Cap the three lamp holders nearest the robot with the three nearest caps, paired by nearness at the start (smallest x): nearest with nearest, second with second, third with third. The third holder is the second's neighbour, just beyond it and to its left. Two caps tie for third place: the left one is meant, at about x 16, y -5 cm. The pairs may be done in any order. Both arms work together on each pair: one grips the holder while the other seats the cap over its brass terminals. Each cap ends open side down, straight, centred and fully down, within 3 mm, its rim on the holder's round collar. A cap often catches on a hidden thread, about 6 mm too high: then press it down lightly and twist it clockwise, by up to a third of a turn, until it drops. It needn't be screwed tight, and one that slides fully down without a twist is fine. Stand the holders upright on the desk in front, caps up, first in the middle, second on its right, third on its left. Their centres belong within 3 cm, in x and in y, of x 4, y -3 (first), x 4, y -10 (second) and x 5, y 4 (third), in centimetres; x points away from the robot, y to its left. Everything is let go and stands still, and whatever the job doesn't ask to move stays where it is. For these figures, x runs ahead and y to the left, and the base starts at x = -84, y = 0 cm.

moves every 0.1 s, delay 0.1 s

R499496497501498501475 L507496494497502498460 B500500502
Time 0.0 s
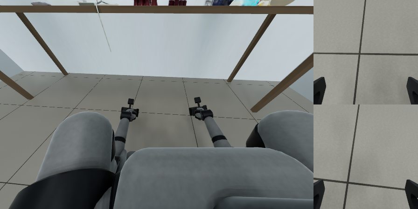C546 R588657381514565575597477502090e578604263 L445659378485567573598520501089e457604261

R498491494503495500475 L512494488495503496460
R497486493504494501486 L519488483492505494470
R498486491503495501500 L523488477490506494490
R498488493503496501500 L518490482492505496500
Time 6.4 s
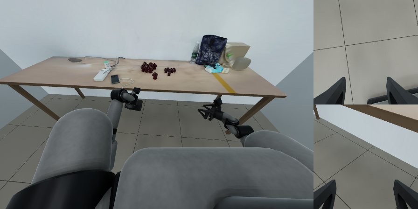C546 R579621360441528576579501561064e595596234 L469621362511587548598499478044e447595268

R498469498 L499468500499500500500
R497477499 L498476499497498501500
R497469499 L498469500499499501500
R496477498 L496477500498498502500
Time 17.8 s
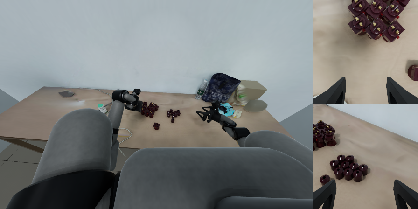C547 R577629360442528576579501561064e591600234 L466627363510588546598500479044e446599270

B519501500
B519501500
B519501500
B519502500
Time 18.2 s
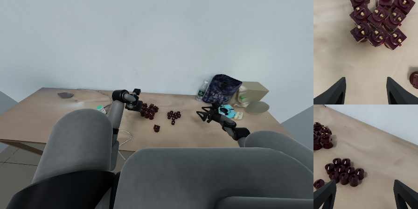C546 R574630358440528575579501562064e590602232 L464628359510588546598500480044e444601266

B520502500
B519502500
B519502500
B519502500
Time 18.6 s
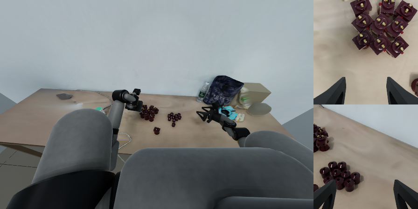C547 R577630360440528575578501562064e594602235 L467628361509588547598500481044e448601267

B514501500
B509501500
hold
hold
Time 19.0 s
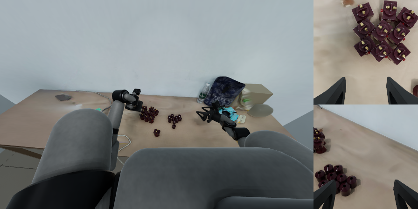C546 R575628361441528576579501561064e590600235 L465627364510588546598500479044e445599270

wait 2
L504501499500501500500
L508503498499503500500
L519510495498506501500
L527514494498508501500
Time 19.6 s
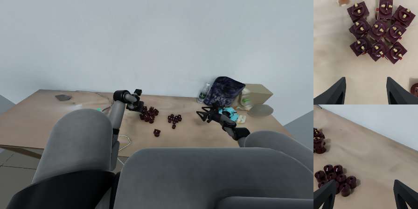C546 R575628360441528576579501561064e590600235 L469629362512589544597499475044e445599270

L531515494499509501500
L529513495499508501500e508502500
L529513495499508501500e511503501
L533512494498509499500
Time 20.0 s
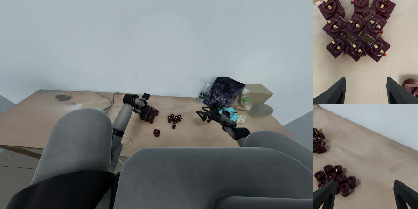C546 R575628360441528576579501561064e590600235 L480635360514590542593502464044e446599270

L536515492498510499500
L530514495499509501500
L531512496499509501500
L531513496499509500500e511499507
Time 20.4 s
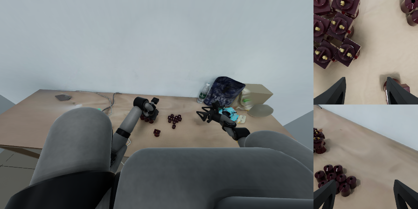C546 R575628360441528576579501561064e590600235 L494643355519592535587500451044e449599272

L532513496499509500500e512500507
L536513494499509500500
L535513494498509500500
L533511497499509500500
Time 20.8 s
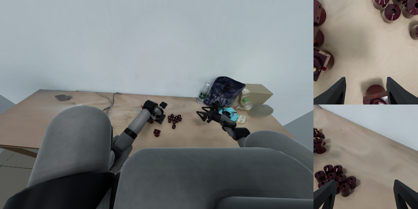C546 R575628360441528576579501561064e590600235 L508650352522593530581500441044e453599275

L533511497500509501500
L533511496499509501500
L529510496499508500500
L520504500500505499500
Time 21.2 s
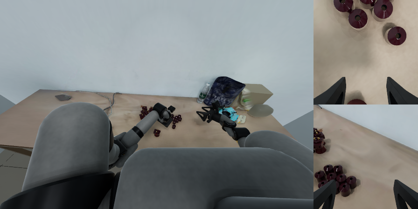C546 R575628360441528576579501561064e590600235 L520656349524594525573500432044e457597279

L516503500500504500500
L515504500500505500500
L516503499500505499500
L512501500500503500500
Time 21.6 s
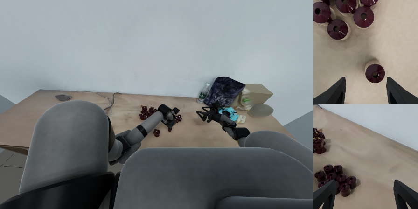C546 R575628360441528576579501561064e590600235 L525658348525594523569500428044e460596282

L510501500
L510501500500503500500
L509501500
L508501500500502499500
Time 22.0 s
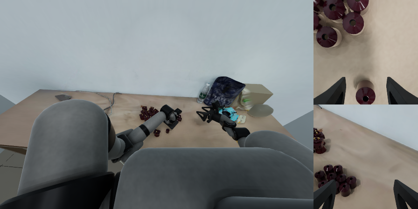C546 R575628360441528576579501561064e590600235 L528660348525594522567500426044e462595283

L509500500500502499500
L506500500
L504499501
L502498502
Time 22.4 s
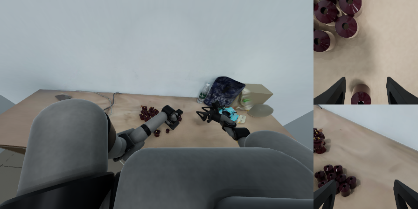C546 R575628360441528576579501561064e590600235 L530660348525594522566500425044e463595284

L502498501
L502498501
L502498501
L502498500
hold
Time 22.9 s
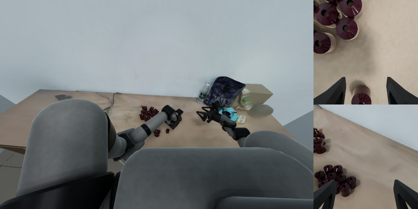C546 R575628360441528576579501561064e590600235 L530660348526594522566499425044e462595284

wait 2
L497499498
L494499496
L485499490
L480500486
L481503486
